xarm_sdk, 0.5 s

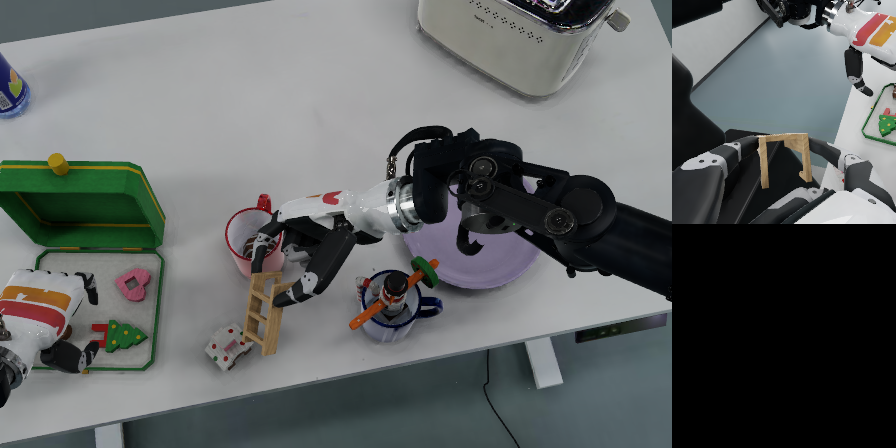R 373 40 236, -59 77 -26, 78 44 -45, 40, tips -8 100 205, -9 163 210, -16 119 145, -37 124 145, -55 128 144. L 409 265 95, -3 -19 -98, 98 -18 0, 49, tips -16 110 186, -12 185 187, 1 134 131, 21 141 129, 39 150 128. Camera 148 9 948, 37 -7 -93, -18 -98 0
right.set_servo_cartesian([373.2, 40.2, 236.5, -120.1, -58.4, 63.8])
right.set_gripper_position(321)
right.move_thumb(-7.6, 100.5, 204.8)
right.move_index(-8.9, 162.9, 209.9)
right.move_middle(-16.1, 118.9, 144.7)
right.move_ring(-36.5, 123.5, 144.8)
right.move_little(-54.9, 128.1, 144.2)
left.set_servo_cartesian([409.5, 264.7, 95.4, 179.9, 10.9, 79.4])
left.set_gripper_position(435)
left.move_thumb(-16.1, 110.0, 185.6)
left.move_index(-12.3, 185.3, 187.3)
left.move_middle(1.2, 134.2, 131.1)
left.move_ring(20.7, 141.0, 129.5)
left.move_little(38.6, 149.8, 128.2)

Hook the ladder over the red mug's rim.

right.set_servo_cartesian([398.8, 57.8, 206.3, -159.8, -56.5, 102.8])
right.set_gripper_position(0)
right.move_thumb(-7.5, 100.1, 204.9)
right.move_index(-8.9, 163.1, 209.9)
right.move_middle(-16.1, 119.0, 144.5)
left.set_servo_cartesian([409.5, 264.7, 95.4, 179.9, 11.0, 79.3])
left.set_gripper_position(409)
left.move_thumb(-16.1, 109.6, 185.6)
left.move_index(-12.4, 185.8, 187.4)
